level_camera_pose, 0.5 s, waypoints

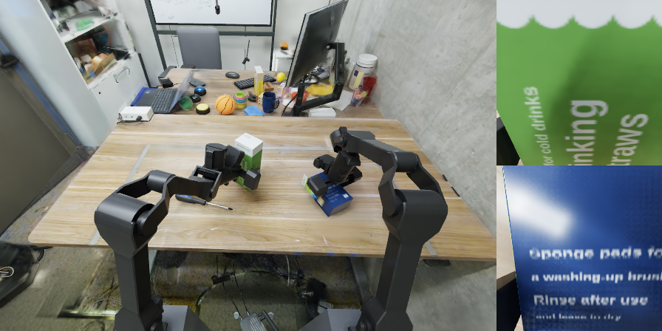R 286 607 457, -4 100 6, 91 1 41, 84. L 1 547 531, 60 37 71, 77 -1 -64, 84. Camera 646, 0 72 69, 100 0 0
R572652364496600506591501541084 L500637383560537571577499436084

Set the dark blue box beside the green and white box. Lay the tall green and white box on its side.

R572652364496600505591501541074 L500637383559537572577498437066
